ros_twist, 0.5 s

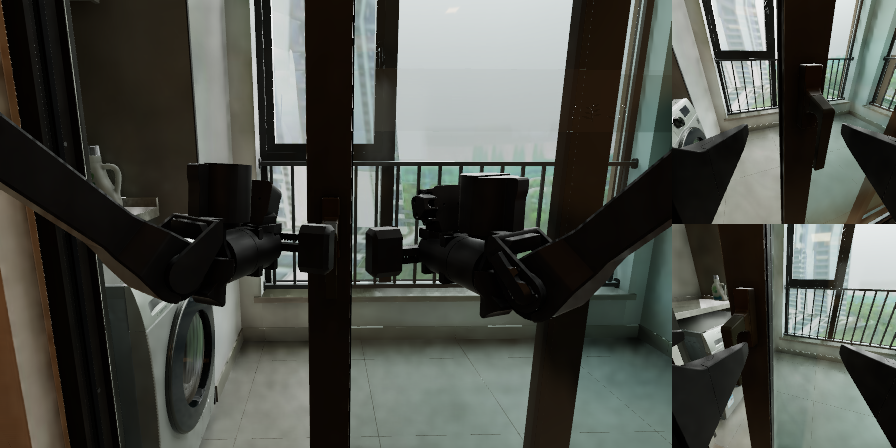R 428 -114 228, 96 29 -3, 29 -96 0, 86. L 435 67 226, 95 -31 -10, -31 -95 -1, 86. Camera -139 6 365, 98 -2 -20, -2 -100 0

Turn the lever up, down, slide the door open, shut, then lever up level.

right_twist: {linear: {x: -0.005, y: -0.053, z: 0.003}, angular: {x: 0.01, y: 0.00, z: -0.02}}
right_gripper: {position: 0.086}
left_twist: {linear: {x: 0.019, y: -0.053, z: -0.006}, angular: {x: -0.02, y: -0.07, z: -0.04}}
left_gripper: {position: 0.086}
